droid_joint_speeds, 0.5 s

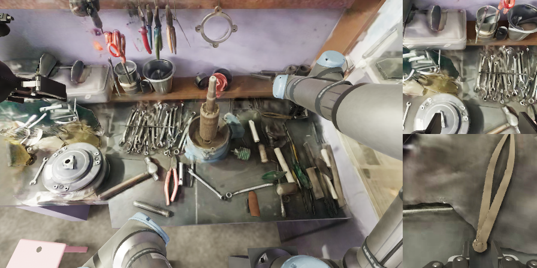R joints -98 -122 -97 -51 90 -102, 603 -461 29, 0 0 -100, 100 7 0, 28. L joints -44 -54 -110 -85 70 42, 378 319 431, 48 1 -88, 1 -100 0, 87. Camera 76 -1 771, 51 -4 -86, -4 -100 2

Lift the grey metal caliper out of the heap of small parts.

[0.00, -0.01, 0.00, 0.01, 0.00, 0.00, 0.68, 0.00, 0.00, 0.00, 0.00, 0.00, 0.00, 0.00]
